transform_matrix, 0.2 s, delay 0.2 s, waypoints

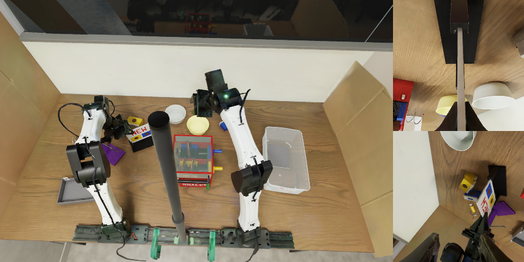R 442 -13 323, 40 56 -72, -85 -7 -52, 34. L 425 274 137, 22 -45 -87, 90 43 0, 4. Camera -112 -36 1008, 54 0 -84, 3 -100 2
right matrix: 0.344 -0.849 0.401 0.442 -0.823 -0.067 0.564 -0.013 -0.452 -0.524 -0.722 0.323; gripper: 0.034
left matrix: -0.371 0.903 0.216 0.425 0.785 0.429 -0.447 0.274 -0.496 0.004 -0.868 0.137; gripper: 0.004

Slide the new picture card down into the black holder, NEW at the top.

right matrix: 0.333 -0.854 0.400 0.442 -0.823 -0.056 0.565 -0.013 -0.461 -0.517 -0.721 0.323; gripper: 0.035
left matrix: -0.385 0.900 0.205 0.426 0.793 0.437 -0.424 0.271 -0.471 -0.001 -0.882 0.132; gripper: 0.000
